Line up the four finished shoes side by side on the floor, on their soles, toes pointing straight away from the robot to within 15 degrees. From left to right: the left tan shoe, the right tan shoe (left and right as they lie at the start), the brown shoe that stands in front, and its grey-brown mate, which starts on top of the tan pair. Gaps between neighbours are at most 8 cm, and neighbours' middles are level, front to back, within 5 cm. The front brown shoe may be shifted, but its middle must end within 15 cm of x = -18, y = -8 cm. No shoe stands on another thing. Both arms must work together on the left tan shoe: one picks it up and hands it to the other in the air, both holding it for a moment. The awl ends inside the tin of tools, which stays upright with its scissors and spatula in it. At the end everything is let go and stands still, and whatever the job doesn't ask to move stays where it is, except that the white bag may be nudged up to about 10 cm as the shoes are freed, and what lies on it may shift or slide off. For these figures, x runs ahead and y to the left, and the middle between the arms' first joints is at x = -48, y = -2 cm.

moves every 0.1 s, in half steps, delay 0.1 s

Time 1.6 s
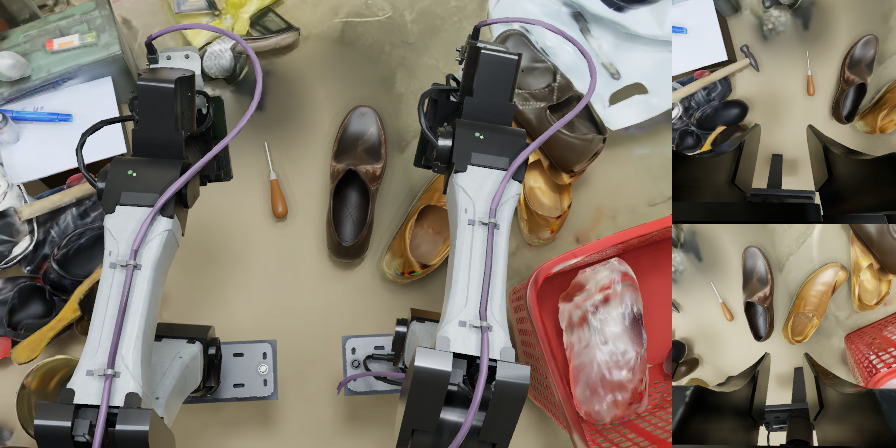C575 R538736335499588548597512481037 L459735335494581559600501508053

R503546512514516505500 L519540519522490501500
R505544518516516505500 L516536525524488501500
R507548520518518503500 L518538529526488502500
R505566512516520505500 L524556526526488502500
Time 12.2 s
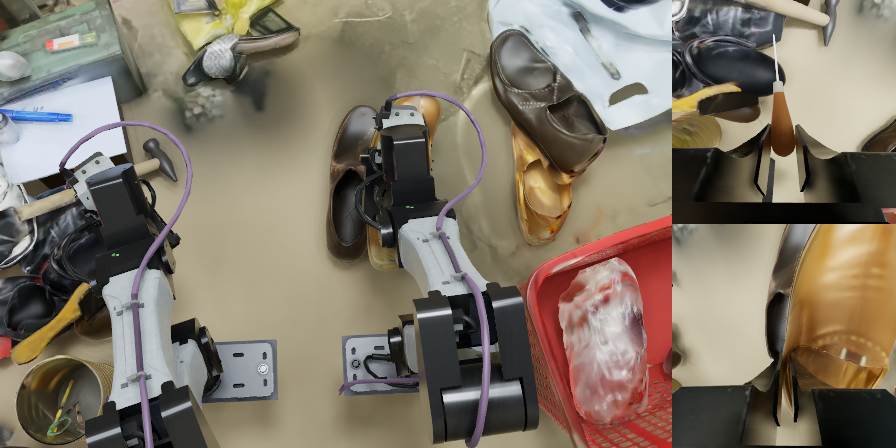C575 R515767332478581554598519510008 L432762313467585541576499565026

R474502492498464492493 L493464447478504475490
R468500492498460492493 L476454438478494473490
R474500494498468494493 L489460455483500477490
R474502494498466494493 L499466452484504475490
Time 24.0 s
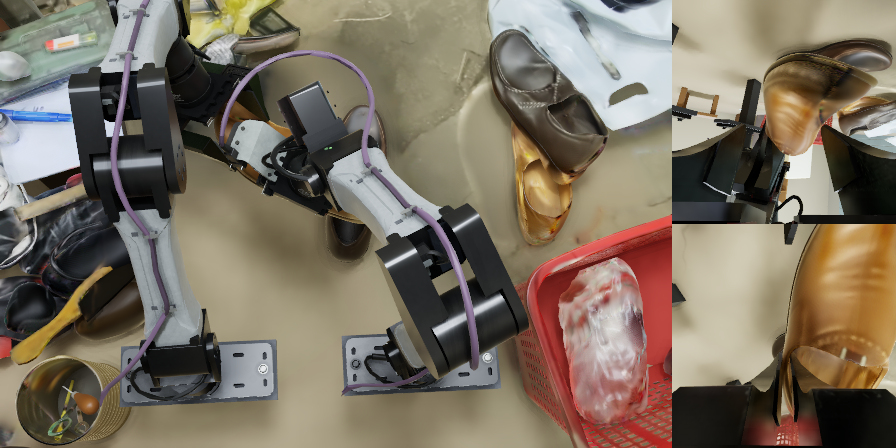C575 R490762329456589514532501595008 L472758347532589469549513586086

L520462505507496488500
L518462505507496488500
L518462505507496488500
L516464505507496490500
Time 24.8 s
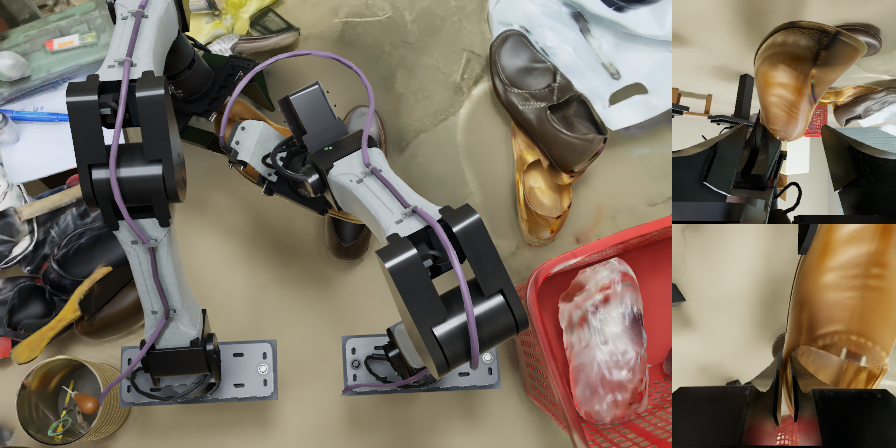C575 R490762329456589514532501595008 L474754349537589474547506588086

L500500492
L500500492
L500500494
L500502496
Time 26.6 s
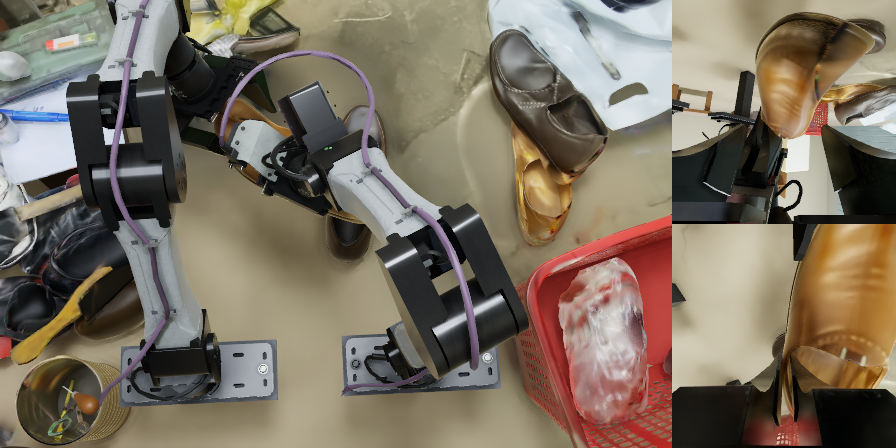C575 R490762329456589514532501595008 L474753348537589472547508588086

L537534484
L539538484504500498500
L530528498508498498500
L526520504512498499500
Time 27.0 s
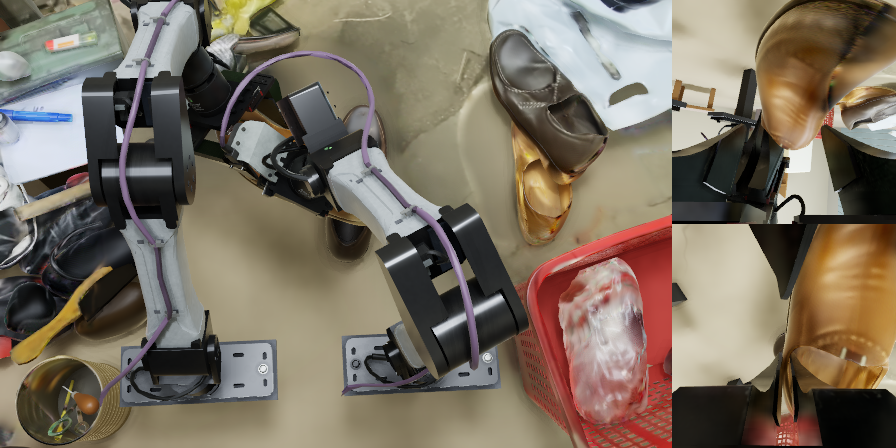C575 R490763328457589512533503594008 L480759343536588468549512587086

R495498510506498502493 L524514503512498499500
R495498510506498502493 L522512503512498497500
R495498510506498502493 L518504505512498497500
R496498508 L514500507512498497500
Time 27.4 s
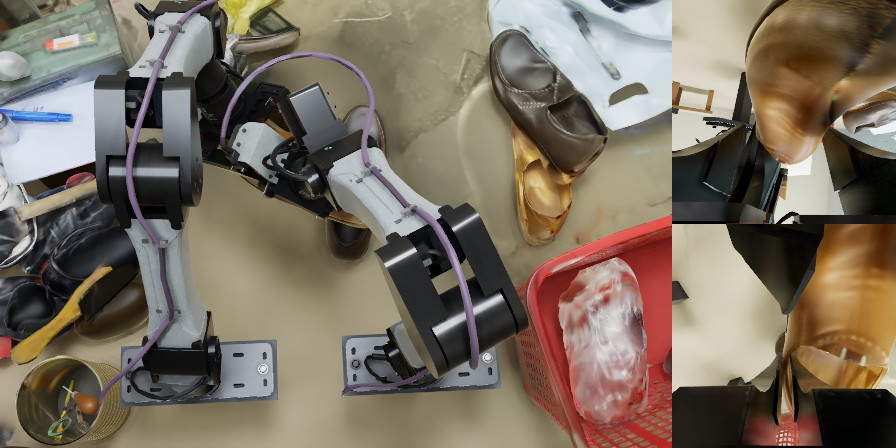C575 R490762328457589513533503594008 L483762342536588468549512587087

R496498508 L516498505510498497500
R498498506 L516498503510498497500
L518498501510498497500
L514496503510498497500
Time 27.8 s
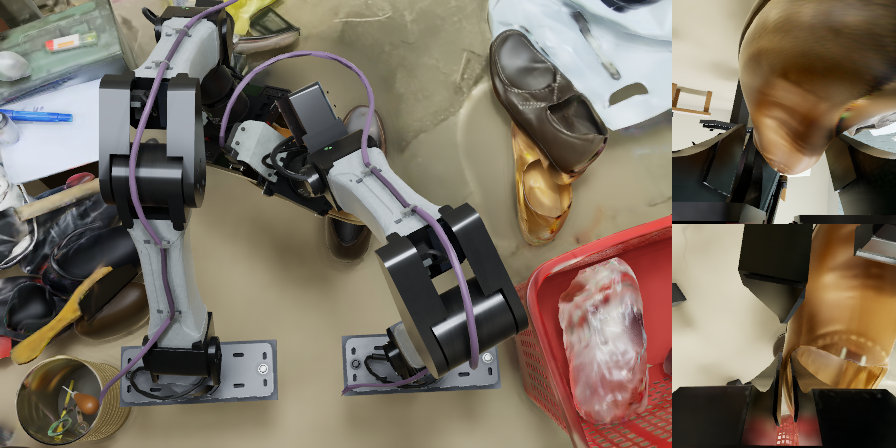C575 R490762329456589514532501595008 L485764341536588469548511587087

L510492505510498497500
L506488506510498497500
L506488506510498497500
L504488506508498496500
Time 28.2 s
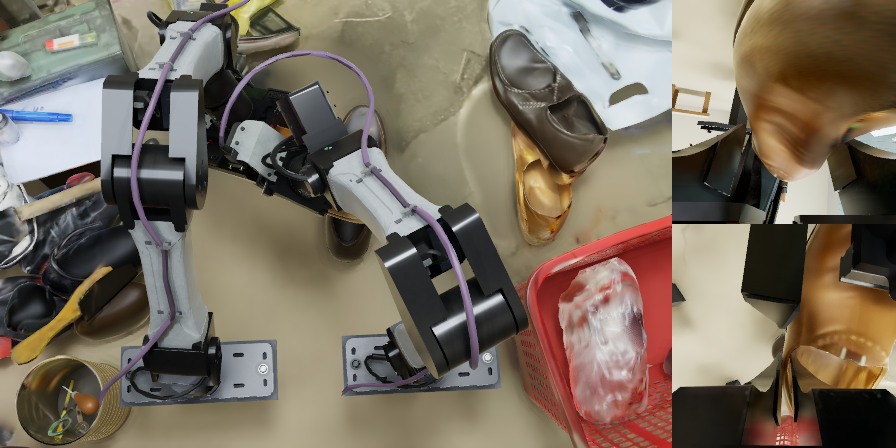C575 R490762329456588514532501595008 L486764341536588469548511587087

L504488506508498496500
L504488506506500496500
R502502496 L504492506506500498460
R502502494 L504496504504500498460
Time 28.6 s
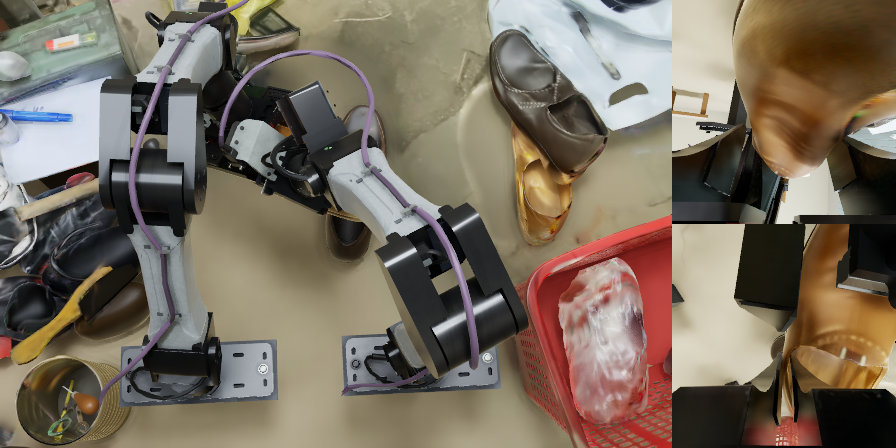C575 R489762330455588515531500595008 L486763342537589472547508588078

R504502494 L500498500500500498460
R504502494 L500498498500500498460
R504502494 L500498498500500500460
R504502494
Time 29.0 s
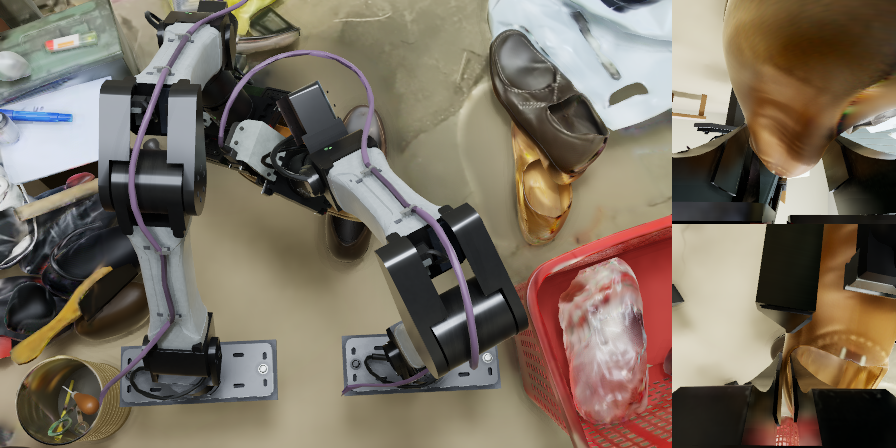C575 R489762329455588514531500595008 L486763342537589473547507588077

R502502496
R502500496
R502500496
R502502496
R502502496
R502502496
R502502496
R502502496
R502502496
R502502496
R502502496
R502502496
R502502496
R502502496
R502502496
R502502496
R502502496
R502500496
R502502496
R502502496
R502502496
R502502496
R502502496
hold
R500500498498500500524
R500500498498500500524
R500500500500500500519
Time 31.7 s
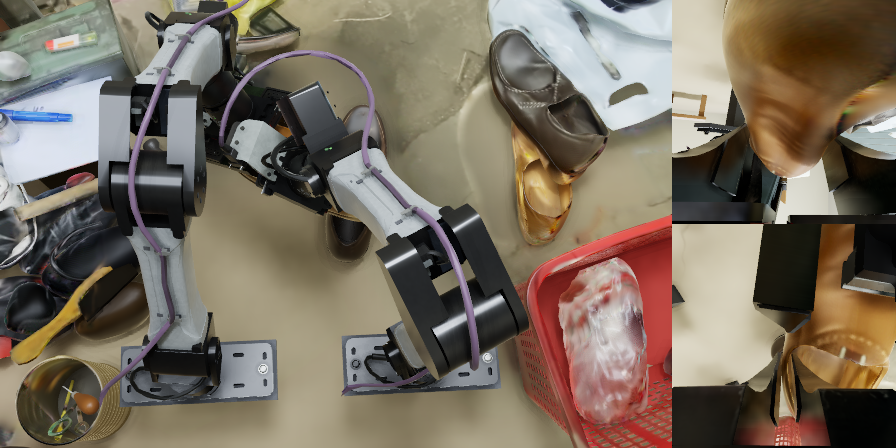C575 R490762329456589514533501594030 L486763342537589473547507588077

hold
hold
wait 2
R510474499
R524450493
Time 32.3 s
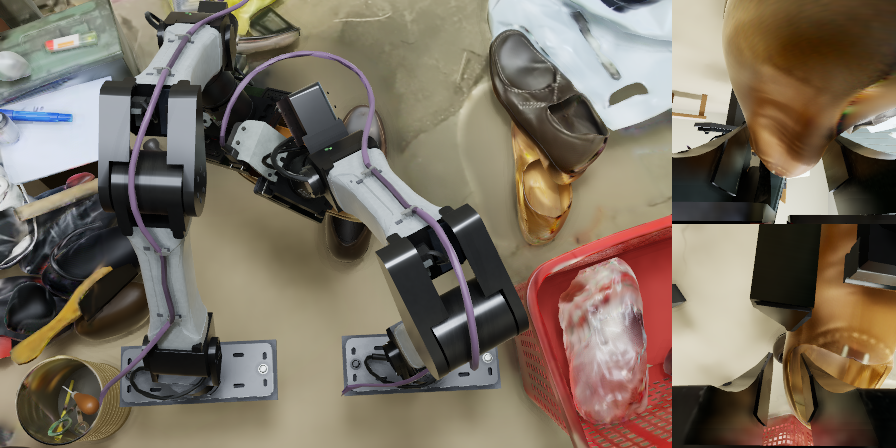C575 R490761328456589514533501594030 L486763342537589473547507588077

R539428492
R546418495
R538426496498494502500
R546442499496492504500
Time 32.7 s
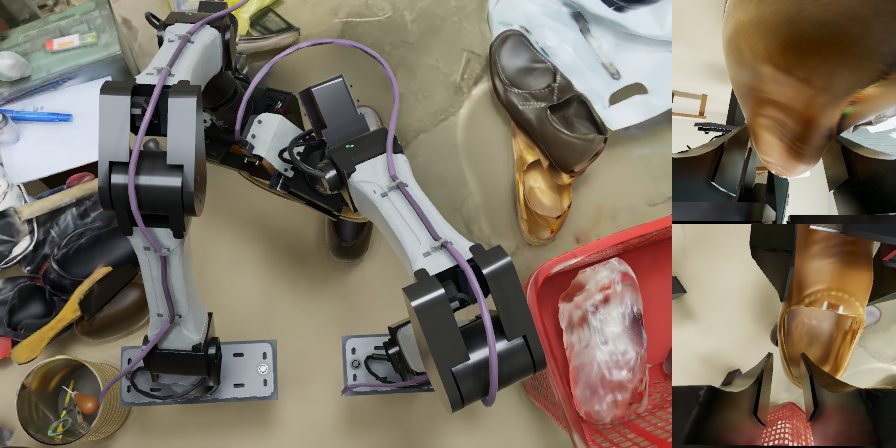C575 R499750329457589518536498593030 L486763342537589473547507588077

R558456504494490504500
R570460508496490504500
R544466507498488506500
R541474511498488506540 L494508502500508500490
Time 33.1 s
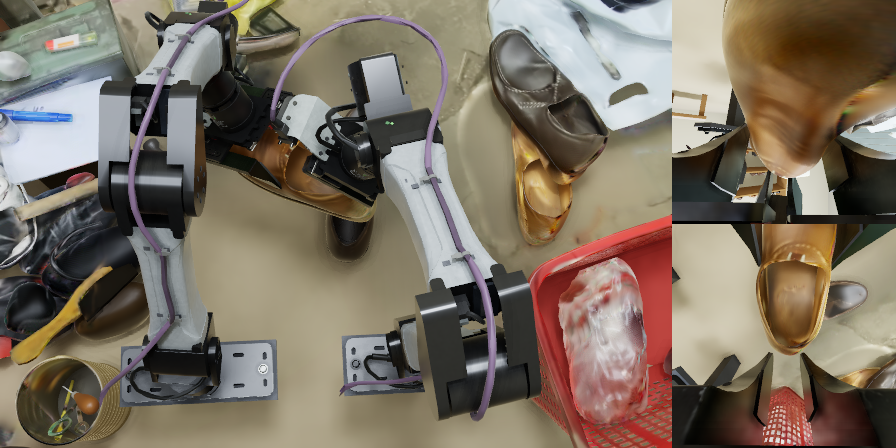C575 R510746332459589518538499592030 L486763342537589473547507588077

R549482517498492508540 L486514501500514502490
R563486526496498508540 L480522501500520502490
R547492523496498508518 L480522505500518502490
R541500523496498508511 L474534504498522504490
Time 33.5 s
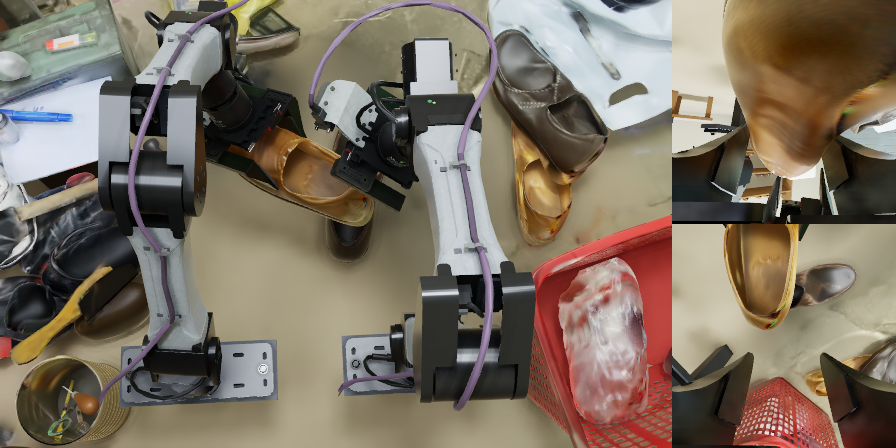C575 R521745335460590519541499591086 L485763342535589472553506585077

R546508527495504510500 L466546502494528506490
R558514536495510510500 L458556499494534508490
R544510531497508510500 L462550500494528506490
R542510535499508510500 L458548497494530508490
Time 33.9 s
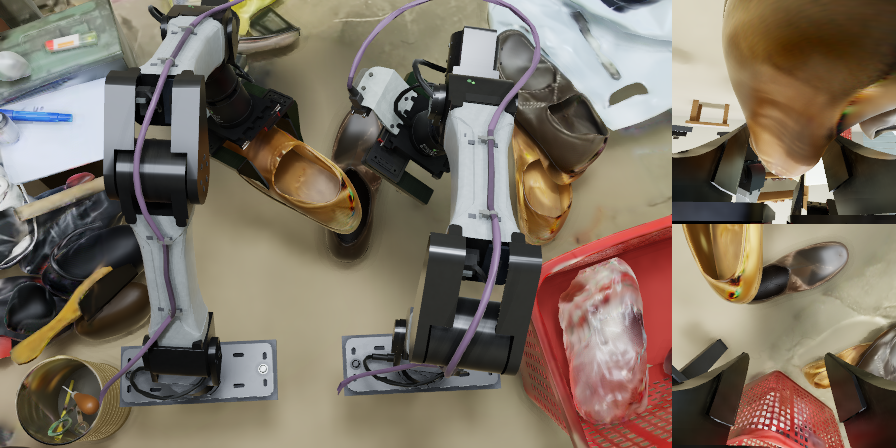C575 R531748338461590519548503588086 L482767342529590468563507577077

R546512541499510510500 L454546497494532508490
R559518548499516510500 L450552497494536508490
R548514541500512508500 L456546493492530507490
R547514543504512508500 L452548491492530507490
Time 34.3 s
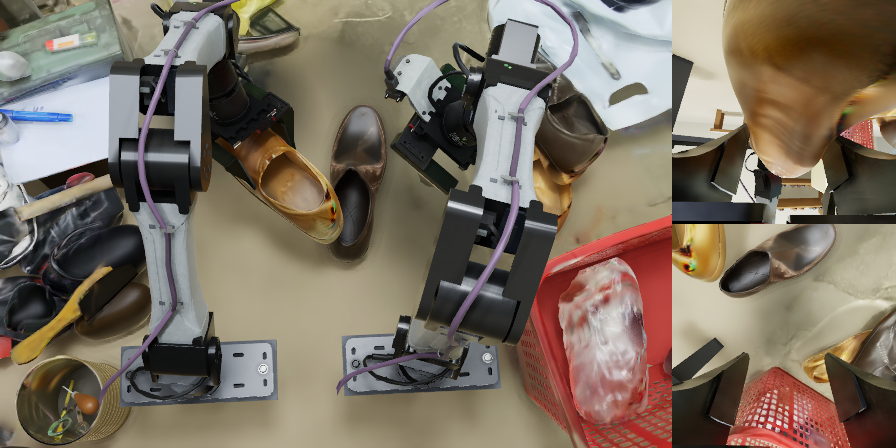C575 R541751341461590519556507583086 L478772343522591465573508568077

R553514551506514506500 L450548491490532507490
R567520558504518506500 L446554493489536509490
R553516551504514506500 L452548491489530509490
R553516551504514506500 L453548487489532509490
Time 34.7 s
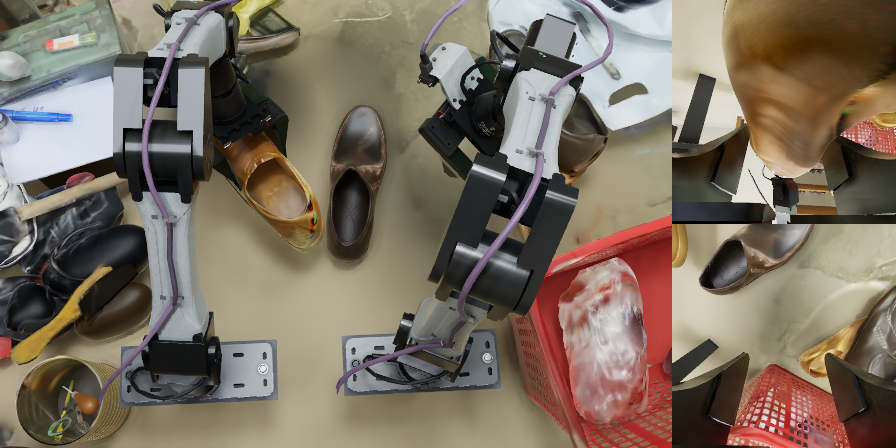C575 R551754346462590522564508577086 L473777343515591462582511557077

R557518552504516506500 L451548487489534509490
R571524556504520506500 L444554491489538509490
R557522546504516506500 L453548489489530509490
R555522545502518506500 L451548489489532509490
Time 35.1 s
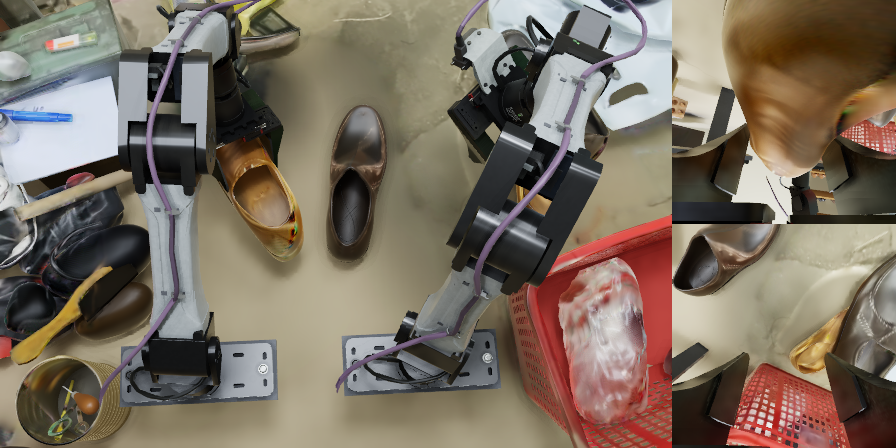C575 R561757352464590524570509571086 L469781342507591459589513544077

R559522548502520506500 L446550491491534509490
R573528555500524506500 L442556494491538511490
R558526542500520506500 L448552493493532510490
R556526539498520508500 L448556499495532512490
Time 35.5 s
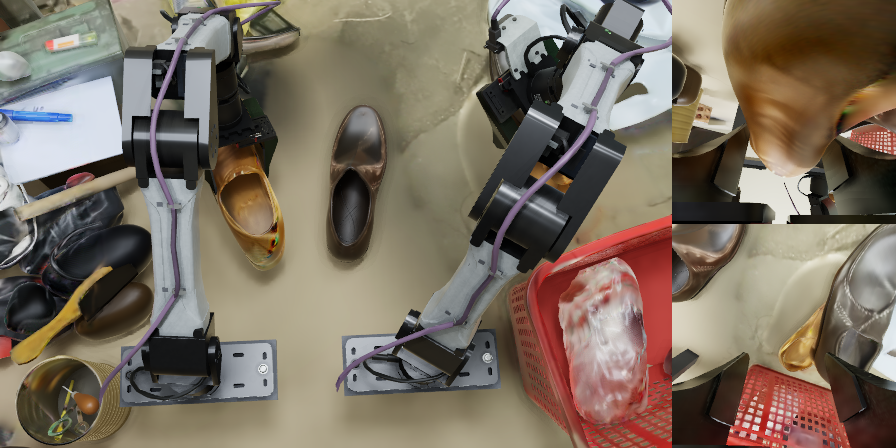C575 R572760358467590528577509563086 L464785341499590456594515530077

R560528540498522508500 L444558503497534512490
R571532546498524508500 L440566502495538512490
R554530527496522508500 L448560501495532512490
R551532523493522510500 L458566505497524510490
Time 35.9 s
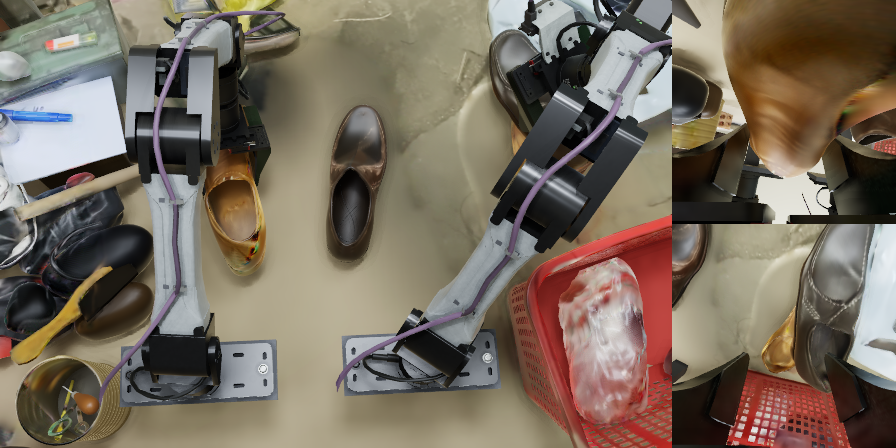C575 R582763364470590532583508555086 L460790341492590457597517518077

R552532527491522509500 L465572510502518508490
R566538536491524509500 L469584510504512508490
R549536519489520509500 L473574508502510508490
R544536509489520511500 L476566499498508508490
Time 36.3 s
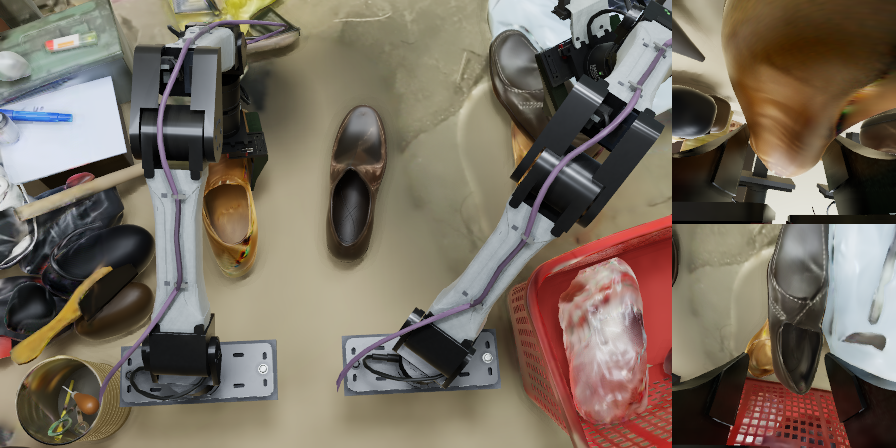C575 R594766371473590535589509546086 L458797342490591459598517514077

R542536509487520511500 L477558491491506509490
R529530510489516509500 L477548491491506509490
R512530497489512509500 L477540491493506510490
R493526486489506509500 L477530491494504508514
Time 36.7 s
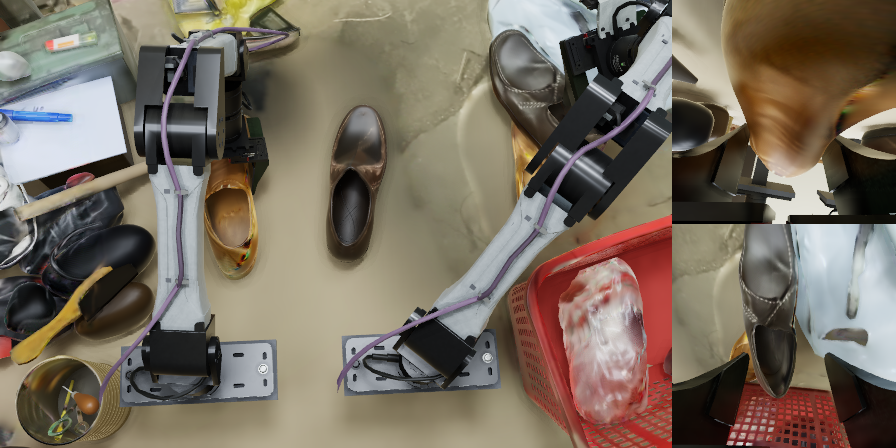C575 R599768373475590536591510540086 L458800342490590457598518513077

R491522489491504509500 L478528493496504508511
R493522490492502507500 L478528493496504508510
R493522490492502507500 L478528493496506508500
R495520492494502506500 L481526491496504508500
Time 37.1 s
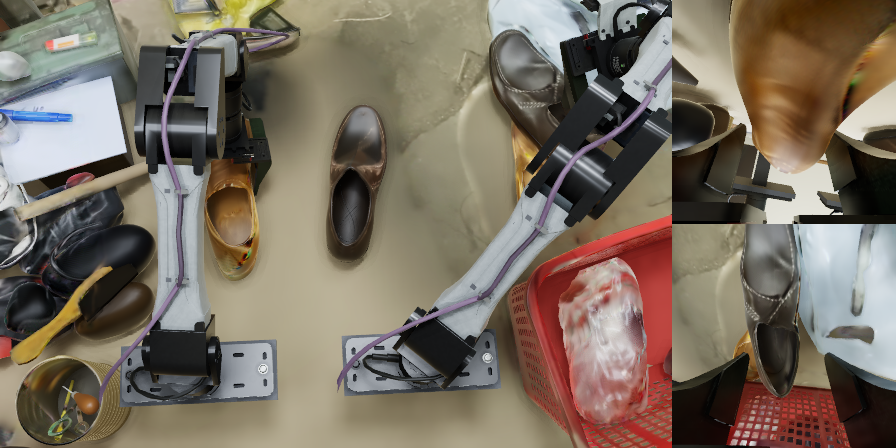C575 R598769373473590534591513539086 L458801342488590457597519513086

R498514496 L483522491496504506500
R500504500 L486488499
L488454507
L491424513
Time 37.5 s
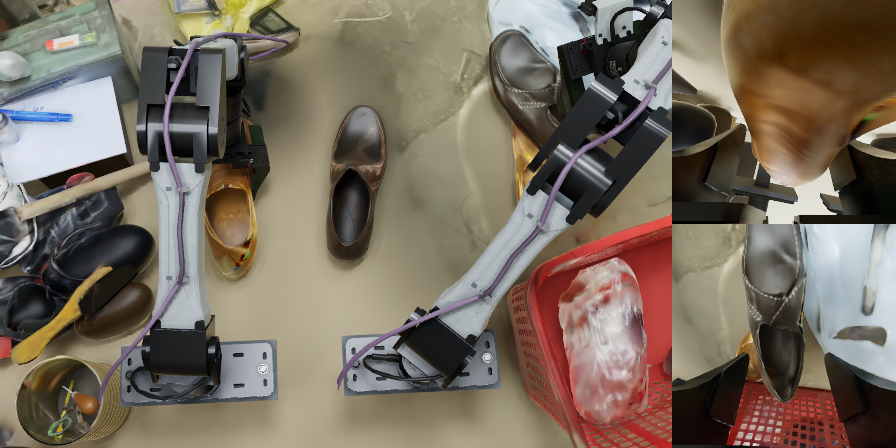C575 R598770372472590533591515538086 L456803341487588455597520511087

L495396516
L499384520
L531392522518504497500
L561412516527508492500
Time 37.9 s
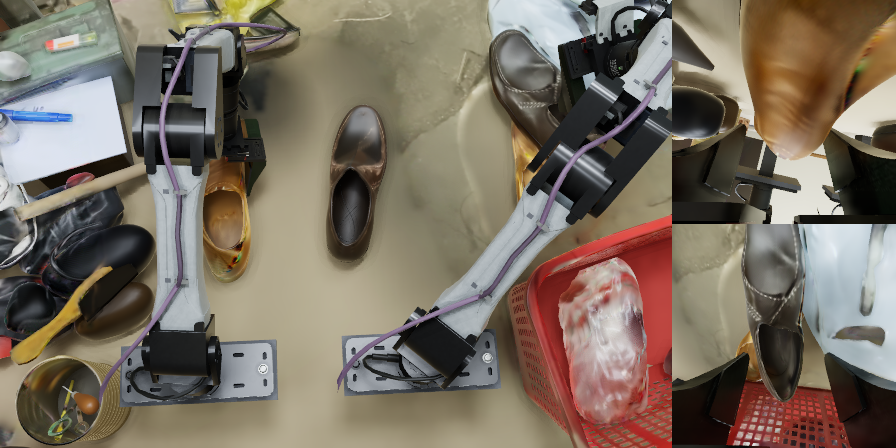C575 R598770372472590533591515538086 L456792343485589457597521510087

L574434507529508492500
L598460510535510488500
L611480515541508482500
L607484517543506481500
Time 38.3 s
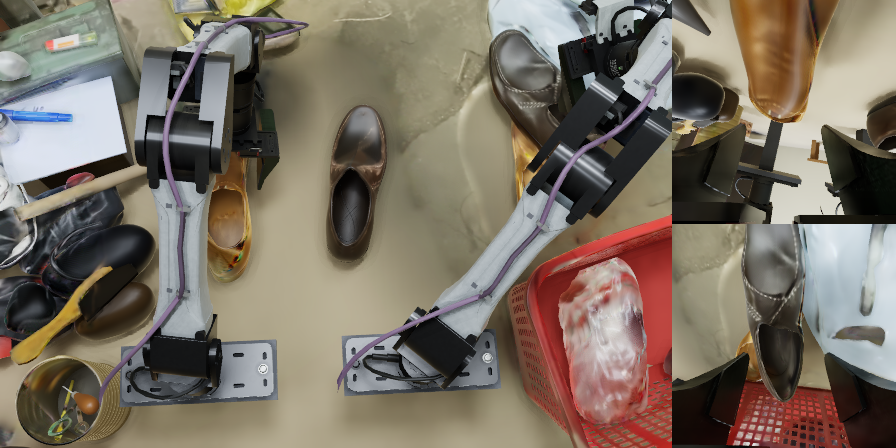C575 R598770372472590533591515538086 L464786340482592466598520504087

L613482525547504479500
L618482533552504475500
L616482531548502475500
L620482529548504473500
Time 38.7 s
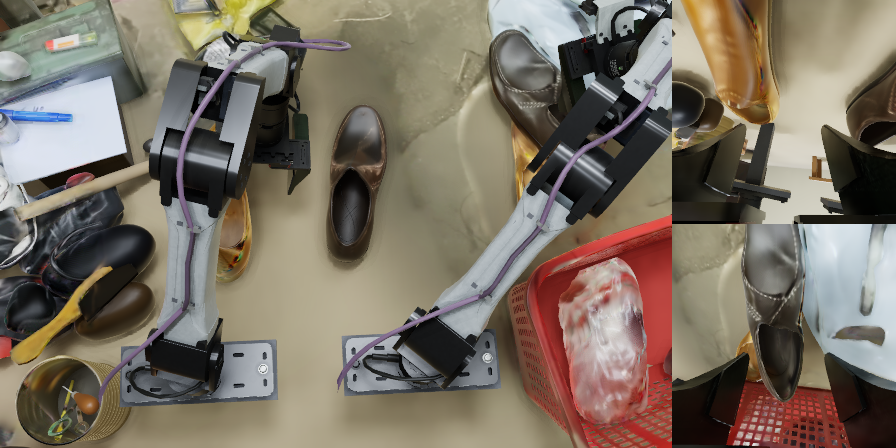C575 R598770372472590533591515538086 L478786340485598485599515499087

L624482530550504473500
L619480527548504473500
L618476529546504473500
L610476533544502473500
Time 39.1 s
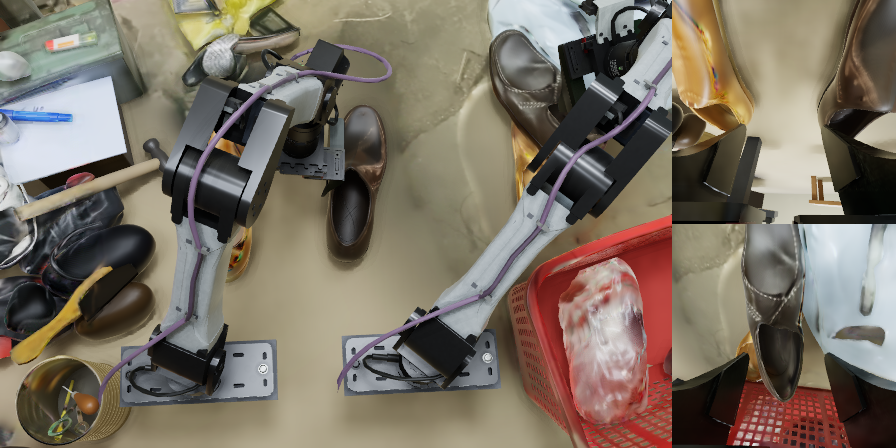C575 R598770372472590533591515538086 L489786340489599499599511496087

L600474532540502472500
L588474527536502474500
L577472527534500476500
L569472526529500478500
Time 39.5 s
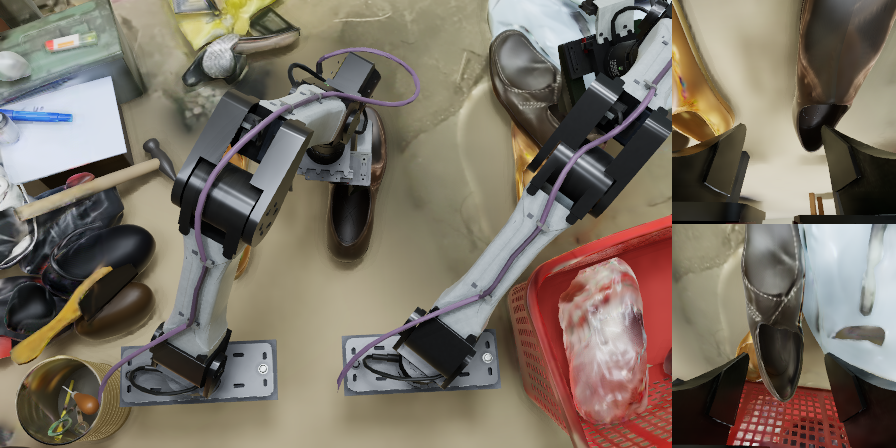C575 R598770372472590533591515538086 L498786341495599510600506494087

L563470526527500480500
L561470526527502482500
L557470522525502482500
L557468522525502482500
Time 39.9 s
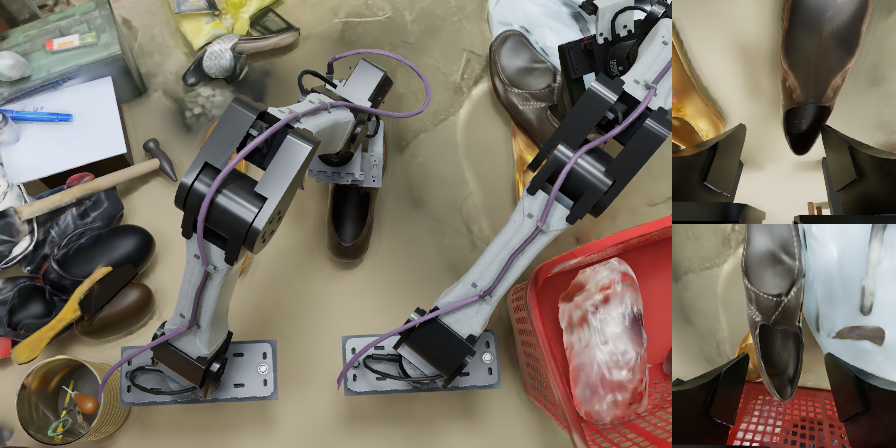C575 R598770372472590533591515538086 L503786341497599516600504492087

L557468522525500482500
L553468521523500481500
L547468521521500483500
L541468521519500483500
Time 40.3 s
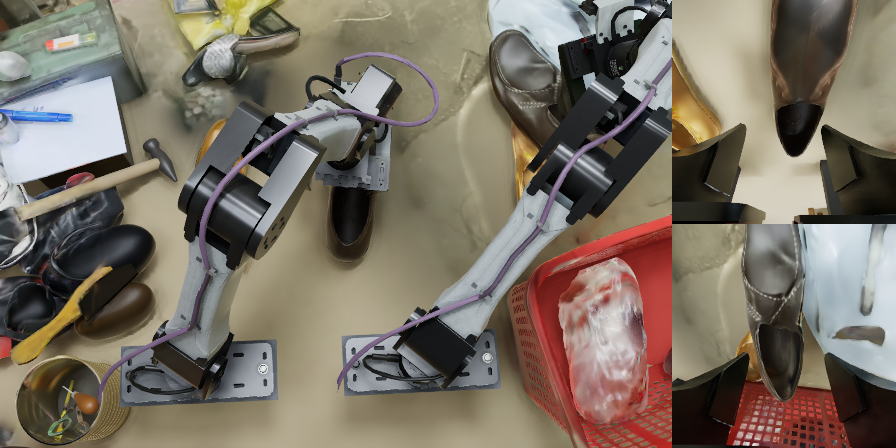C575 R598770372472590533591515538086 L505786341498598518600503492087

L539468518517500483500
L539468518517500483500
L537468516517500485500
L535472518515500485500
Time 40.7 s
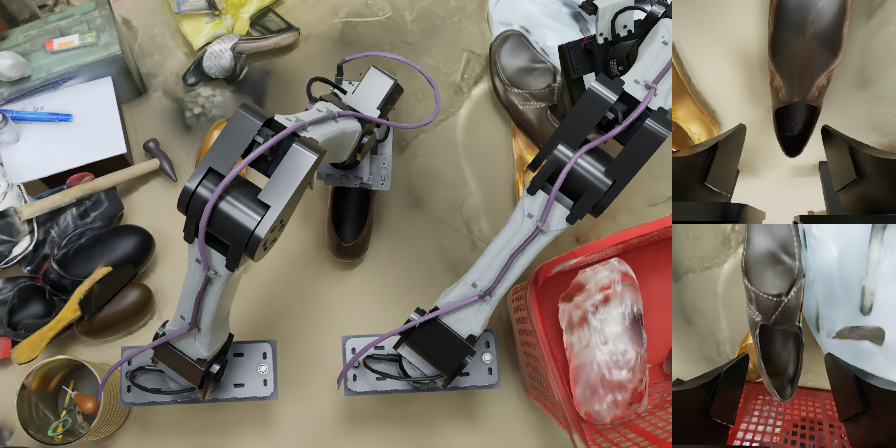C575 R598770372472590533591515538086 L507784342501597523600501492087

L527482514511500489500
L513494509504498492500
L504502500
L502502496
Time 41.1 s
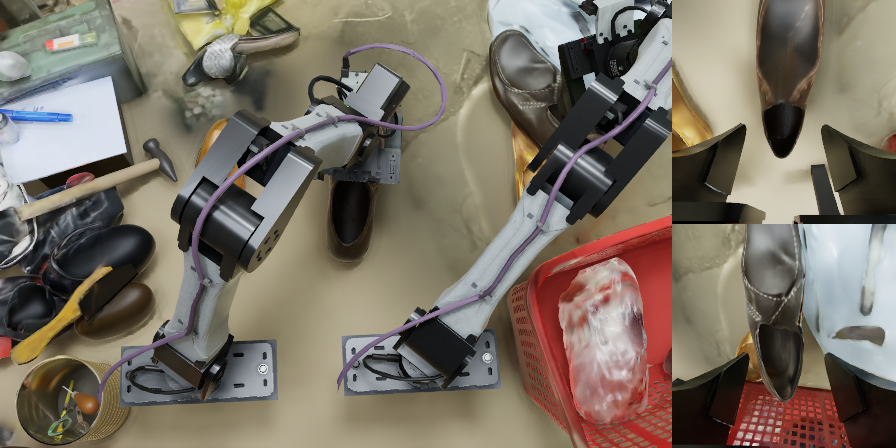C575 R598770372472590533591515538086 L509782344504596527600498493087

L502502496
hold
R496508492494504506500 L510524501500500500500
R493518486487506511500 L518546505
R485528479479508517500 L518576505
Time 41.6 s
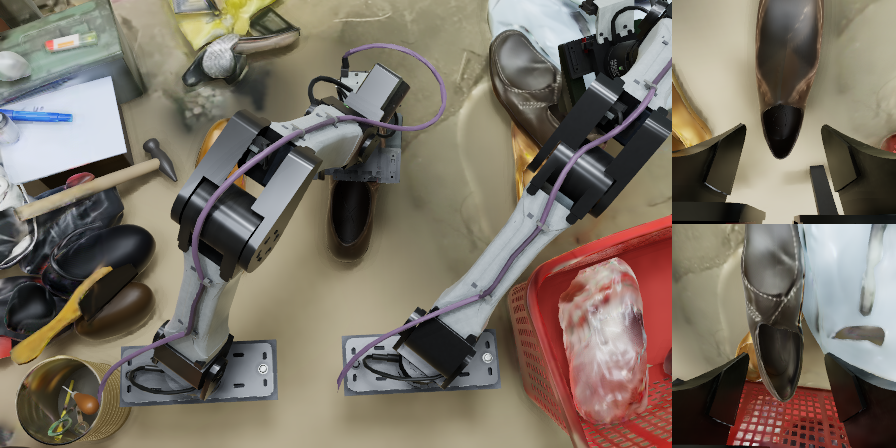C575 R598771372472590532592515537086 L510782345506596529600496493087

R476536470475508520500 L512602501500502502500
R474526470477506517500 L506584500
R468526472477504519500 L502574500500500502500
R465530480477502519500 L500570496498500502500
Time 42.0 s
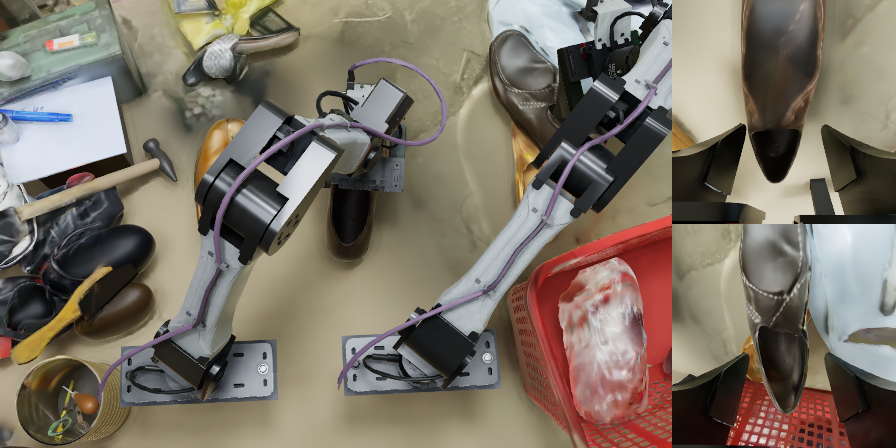C575 R597776370466591525591525533086 L512793345506596528600496492087

R463540490477500519500 L493578488494500506500
R459550487477500519500 L489580481492500507500
R458552493481500515500 L491558483492500505500
R460548502487498511500 L495538488494502504500
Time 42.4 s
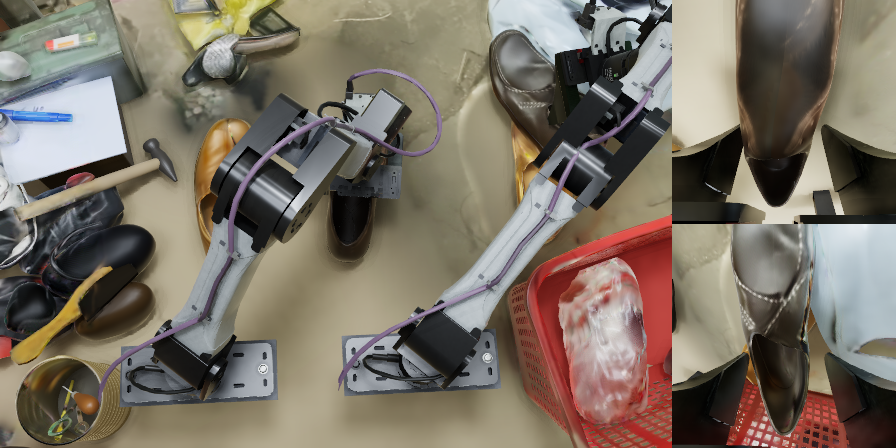C575 R595785369461590519590533529086 L510802343503597526600499493087

R458540503492498507500 L498524494
R458536499494498506500 L498522494
R468526498496498504500 L496524492
R476516501 L496524492
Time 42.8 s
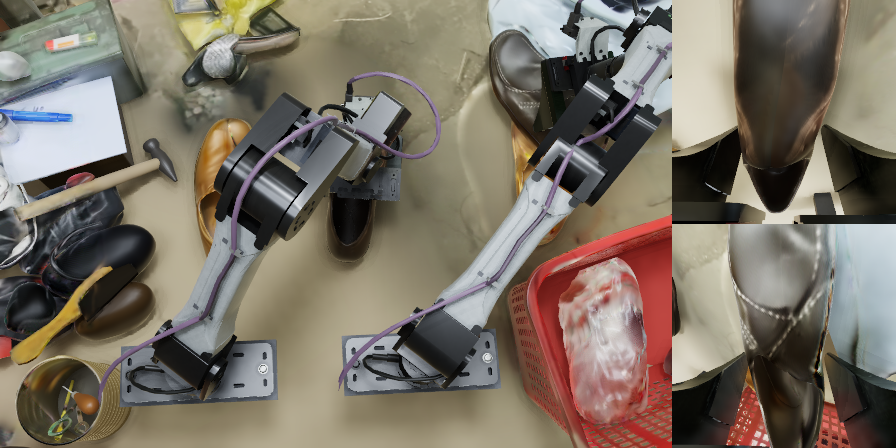C575 R591790368457589514588538528087 L511802343503596526600499493087

R488504507 L496520492496502504460
R486502507 L500510498498500502460
R484502505 L504502502500500500460
R484502505 L502502502500500502460
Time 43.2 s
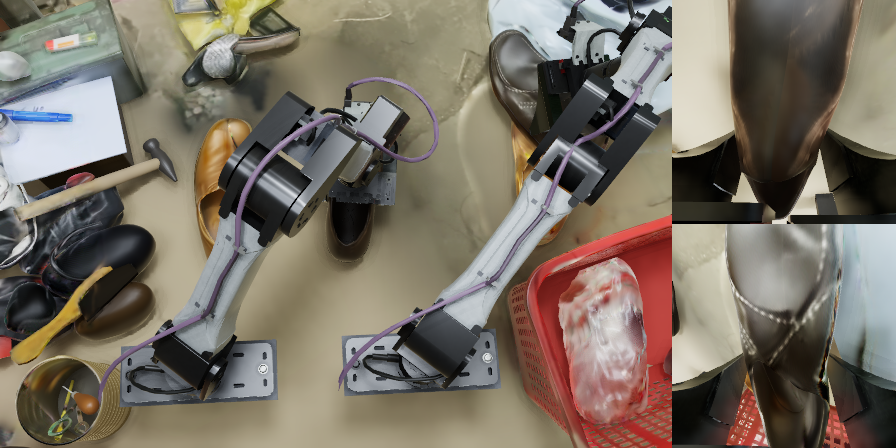C575 R591791369458589515588537528087 L510805342503597524600499493077

R486502503 L502502502500500502460
R486500501498498502460 L502478502
R486498501498500504460 L502456502
R492498502500500502460 L504434502
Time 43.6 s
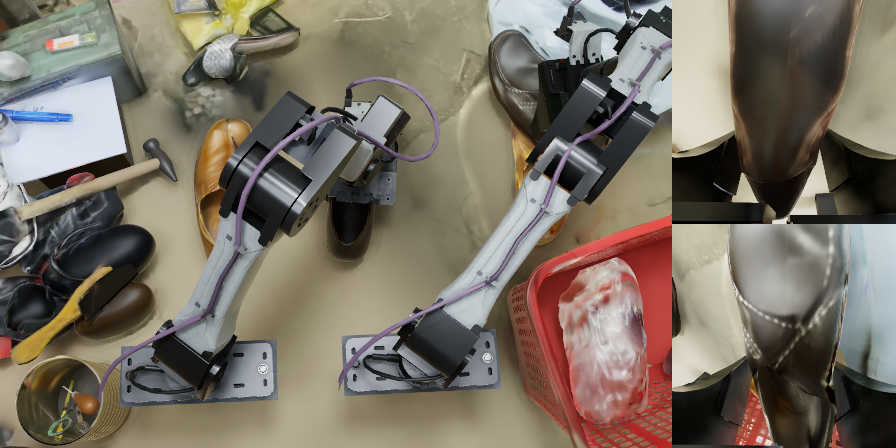C575 R590791369457589514588538528069 L510805342502597524600500493077

R496500504500500502460 L504414504
R496500504500500502460 L506418506
R498498504500500500460 L509428515506500494490
R496482502 L509446519508500495490
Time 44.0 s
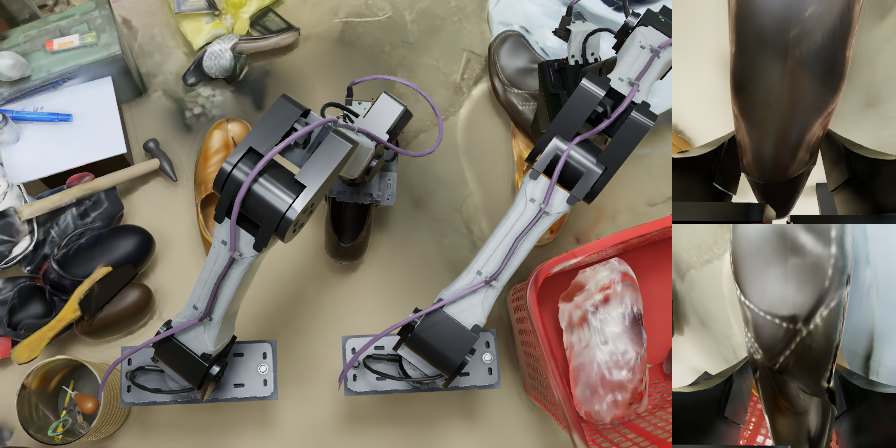C575 R590791369457589514588538528068 L510800340501598521600501492077

R496464500 L507454516508500495490
R491450491 L509454517508500495490
R485440485 L509454517508500495490
R481434483 L509458517508500495490
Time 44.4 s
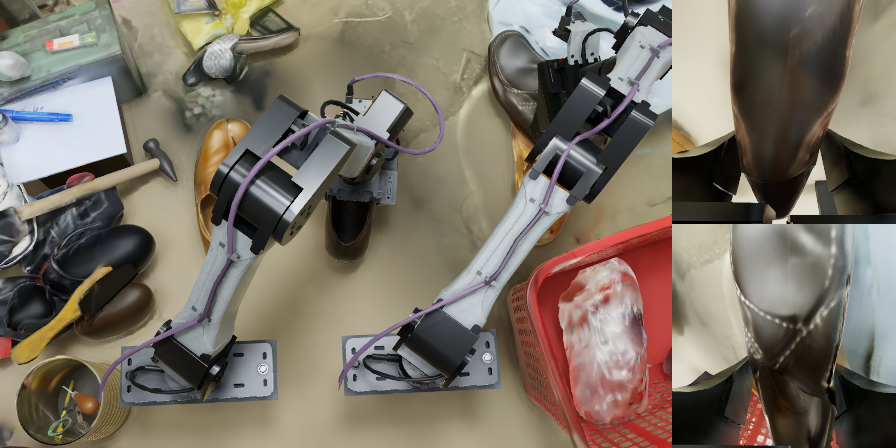C575 R588790368457589513588538528068 L510798341501598522600501492077

R487432485 L505470514506500496490
R502434496506500498490 L502486506
R512428501510502497490 L496498500
R512428501510502495490 L496502498
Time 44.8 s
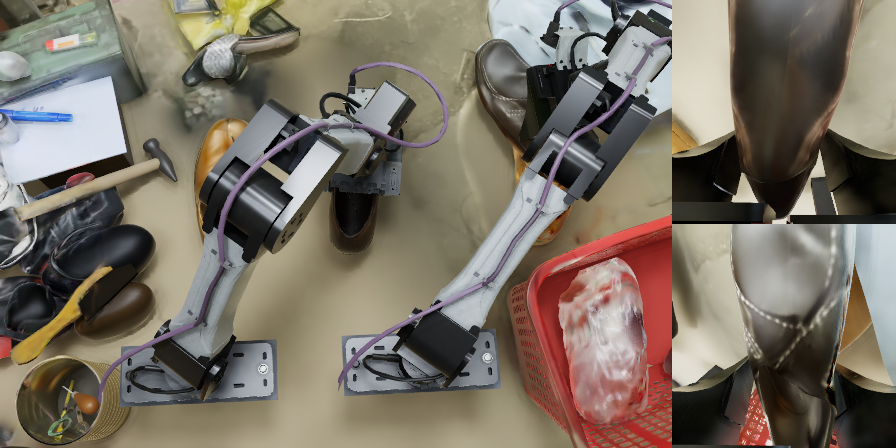C575 R584789364454589509587542527068 L511794342503597525600499492077

R512426499510502495490 L496502500
R514426503512502495490
R516428505514502493490
R518434507514502493490
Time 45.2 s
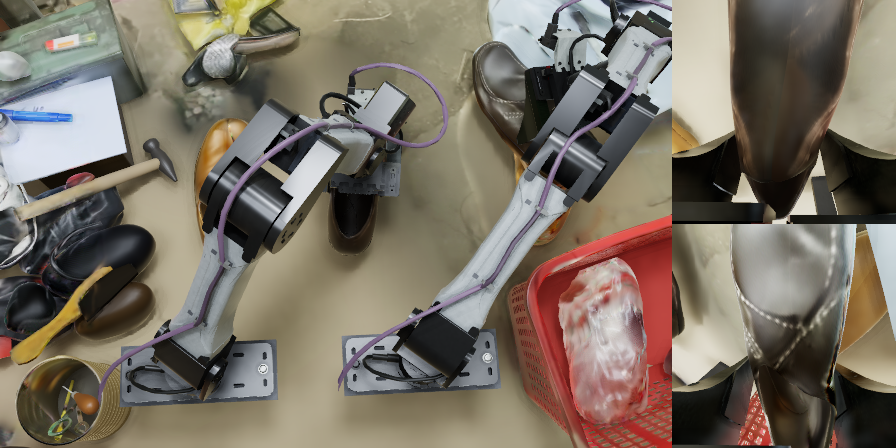C575 R582786362454588508587542527068 L511794342503597524600499492077

R517438509512502493490
R521442513512502493490
R521446513512502495490
R521446513512502495490
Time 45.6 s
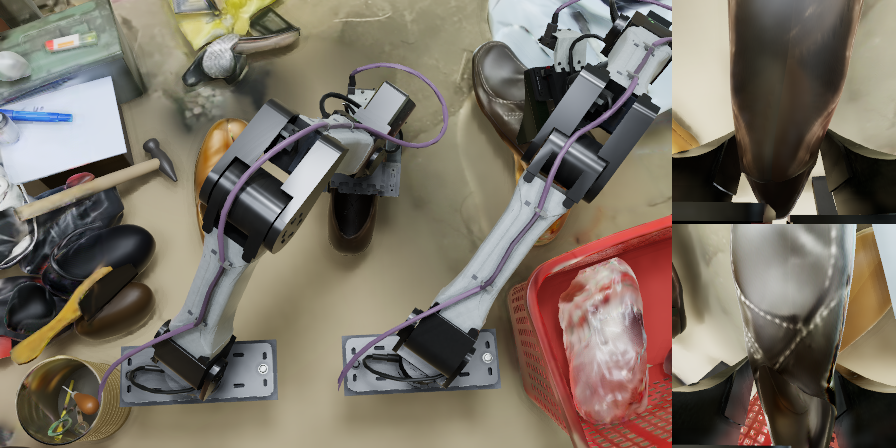C575 R582785362454589509587542527068 L511794342503597524600499492077

R521446513512502495490
R519448511512502495490
R515458509510500497490
R508474504
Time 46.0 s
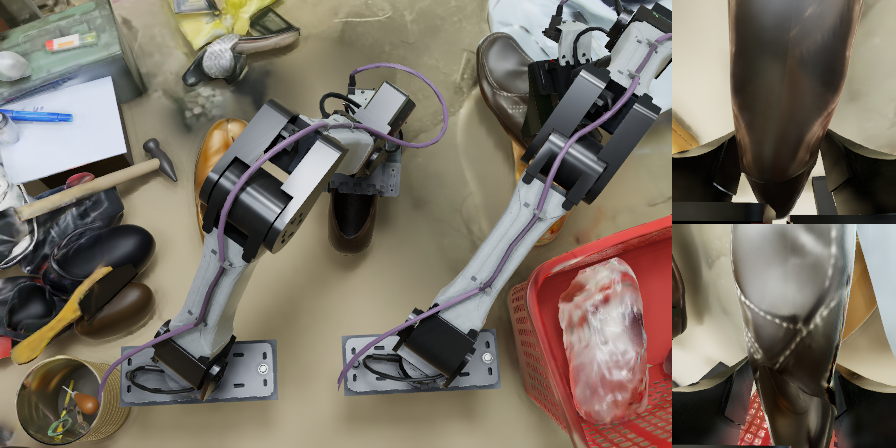C575 R584779364458590513588537529068 L511794342503597524600499492077

R502494496
R498504494
R496504496
R496504498
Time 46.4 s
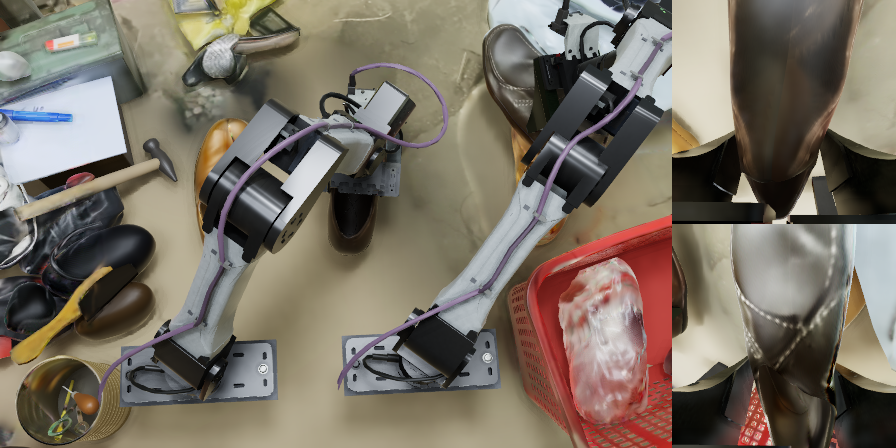C575 R585778364458590514588537529068 L511794342503597524600499492077

R496506500
R496506500
R498506500
R498508500
